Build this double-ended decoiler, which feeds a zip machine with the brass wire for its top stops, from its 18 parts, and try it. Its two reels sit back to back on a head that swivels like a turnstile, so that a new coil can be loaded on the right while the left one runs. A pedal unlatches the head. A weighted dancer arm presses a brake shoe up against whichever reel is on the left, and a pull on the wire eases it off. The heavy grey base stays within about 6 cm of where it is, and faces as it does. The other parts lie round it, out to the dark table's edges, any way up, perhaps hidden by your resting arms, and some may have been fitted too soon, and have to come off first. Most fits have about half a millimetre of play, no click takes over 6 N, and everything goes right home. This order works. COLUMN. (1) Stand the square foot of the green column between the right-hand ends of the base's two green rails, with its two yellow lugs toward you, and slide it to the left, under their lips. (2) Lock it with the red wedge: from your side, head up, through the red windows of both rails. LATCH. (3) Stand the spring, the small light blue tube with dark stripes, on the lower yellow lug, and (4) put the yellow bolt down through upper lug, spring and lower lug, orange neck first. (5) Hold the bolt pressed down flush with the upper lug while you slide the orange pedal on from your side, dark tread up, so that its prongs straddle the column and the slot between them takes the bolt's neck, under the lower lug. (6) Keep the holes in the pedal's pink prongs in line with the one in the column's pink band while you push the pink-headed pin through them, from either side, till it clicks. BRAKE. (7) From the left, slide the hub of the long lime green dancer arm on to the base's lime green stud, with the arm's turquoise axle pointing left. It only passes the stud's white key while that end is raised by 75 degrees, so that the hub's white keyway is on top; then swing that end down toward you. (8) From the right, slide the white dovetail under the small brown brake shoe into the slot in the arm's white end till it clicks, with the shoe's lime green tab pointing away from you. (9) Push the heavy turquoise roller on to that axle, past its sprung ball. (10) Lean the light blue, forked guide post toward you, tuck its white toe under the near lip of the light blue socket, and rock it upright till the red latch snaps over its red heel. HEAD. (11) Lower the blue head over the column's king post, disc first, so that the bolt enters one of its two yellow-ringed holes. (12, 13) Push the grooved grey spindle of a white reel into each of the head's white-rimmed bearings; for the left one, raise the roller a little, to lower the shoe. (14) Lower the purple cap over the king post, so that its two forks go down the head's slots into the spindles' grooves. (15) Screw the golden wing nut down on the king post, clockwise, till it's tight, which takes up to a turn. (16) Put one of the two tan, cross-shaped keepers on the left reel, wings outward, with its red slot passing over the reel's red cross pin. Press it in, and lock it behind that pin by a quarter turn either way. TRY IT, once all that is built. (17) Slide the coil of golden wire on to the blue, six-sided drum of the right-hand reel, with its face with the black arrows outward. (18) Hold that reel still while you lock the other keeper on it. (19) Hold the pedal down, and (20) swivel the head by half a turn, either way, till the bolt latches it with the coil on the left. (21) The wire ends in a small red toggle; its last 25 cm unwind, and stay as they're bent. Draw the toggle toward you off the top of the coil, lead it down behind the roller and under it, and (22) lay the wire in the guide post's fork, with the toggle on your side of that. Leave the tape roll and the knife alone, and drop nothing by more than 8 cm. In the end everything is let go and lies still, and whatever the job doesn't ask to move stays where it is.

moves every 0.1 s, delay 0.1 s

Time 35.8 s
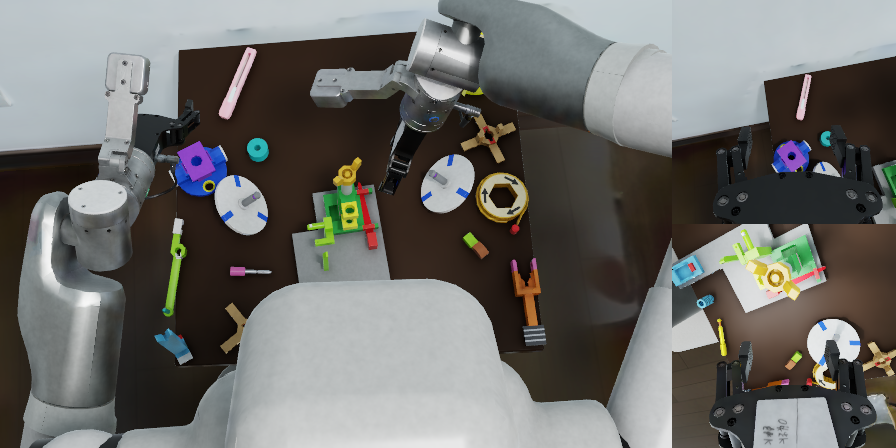C574 R518768348482598490529515594065e585663315 L443750363507559581599502490070e424740238

R478500499502512492500
R480500498502509494500e475495507
R484500498501508495500e474486506
R495499503502504496500
